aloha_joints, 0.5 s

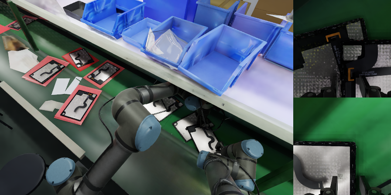R joints -74 -112 -119 -28 99 56, 561 -238 15, 15 18 -97, -61 -76 -24, 36. L joints -105 -141 -62 -73 82 23, 696 -66 8, -11 -14 -98, -61 -77 18, 36. Camera 51 -115 975, 50 37 -78, 59 -80 0
[-1.837, -2.455, -1.076, -1.267, 1.424, 0.406, 0.41, -1.286, -1.957, -2.069, -0.494, 1.733, 0.970, 0.41]

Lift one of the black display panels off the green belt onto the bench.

[-1.837, -2.457, -1.077, -1.264, 1.424, 0.406, 0.42, -1.286, -1.962, -2.070, -0.488, 1.733, 0.969, 0.41]
